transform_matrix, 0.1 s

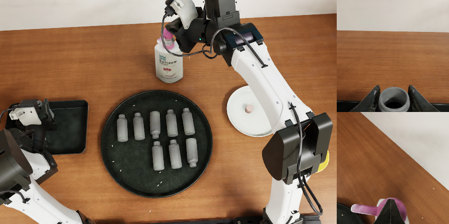R 514 2 276, 53 68 -51, 79 -61 0, 0. L 411 423 74, 99 1 -15, 1 -100 1, 28. Camera 24 20 891, 37 0 -93, -5 -100 -2
right matrix: 0.314 0.789 0.528 0.514 0.397 -0.615 0.682 0.002 0.862 -0.004 -0.506 0.276; gripper: 0.000
left matrix: 0.146 0.015 0.989 0.411 0.015 -1.000 0.013 0.423 0.989 0.013 -0.146 0.074; gripper: 0.028

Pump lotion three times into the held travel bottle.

right matrix: 0.314 0.788 0.529 0.514 0.397 -0.615 0.681 0.002 0.862 -0.004 -0.507 0.276
left matrix: 0.143 0.010 0.990 0.412 0.015 -1.000 0.008 0.424 0.990 0.013 -0.143 0.075; gripper: 0.000
